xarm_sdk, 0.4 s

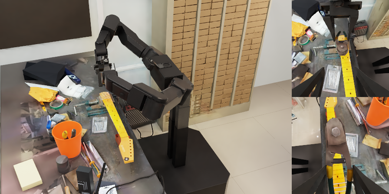R 461 -60 234, 8 68 -72, 99 -12 0, 43. L 472 54 297, -3 -77 -64, -100 8 -4, 52. Base. Camera 770 1609 1267, -26 -78 -56, -95 32 0
right.set_servo_cartesian([460.8, -60.3, 234.1, 179.9, -43.6, 83.2])
right.set_gripper_position(368)
left.set_servo_cartesian([472.1, 53.9, 296.9, -176.3, -49.9, -97.3])
left.set_gripper_position(445)
base.move(0.0, 0.0, 0.0)

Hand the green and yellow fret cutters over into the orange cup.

right.set_servo_cartesian([461.5, -57.6, 235.0, 180.5, -44.3, 81.4])
right.set_gripper_position(0)
left.set_servo_cartesian([465.3, 48.1, 298.3, -177.5, -51.5, -96.7])
left.set_gripper_position(439)
